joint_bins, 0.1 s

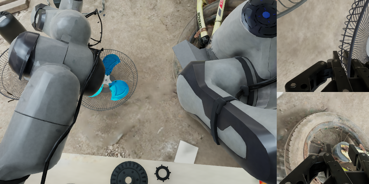R joints 16 -30 -17 -164 -13 152 70, 409 -196 387, 29 4 -96, 84 47 27, 36. L joints -14 77 34 -71 -8 124 -25, 624 429 49, -31 44 -84, -42 73 54, 14. Camera 65 -61 989, 39 9 -92, 7 -100 -6

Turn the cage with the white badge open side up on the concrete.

128 128 128 128 128 128 128 103 128 128 127 128 129 128 128 0
